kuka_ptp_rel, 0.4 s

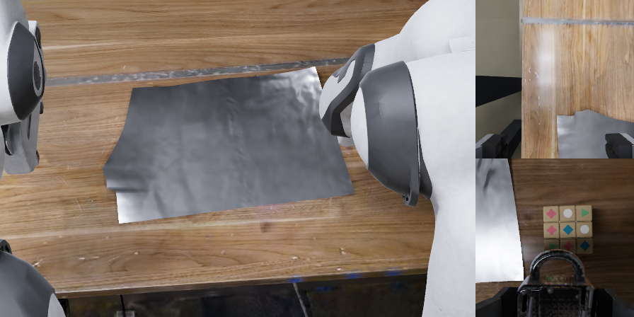R joints 26 15 -31 -142 17 154 28, 472 -311 105, 0 0 -100, -4 -100 0, 52. L joints 17 -21 -17 -146 -7 126 -39, 420 251 294, 1 -1 -100, 100 0 1, 77. Camera -182 14 1080, 56 -5 -83, -9 -100 0

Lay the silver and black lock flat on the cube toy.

R: PTP_REL {A1 -1.36, A2 0.74, A3 0.18, A4 0.75, A5 0.19, A6 0.29, A7 -2.47}
R: GRIP(11.3)
L: GRIP(77.3)
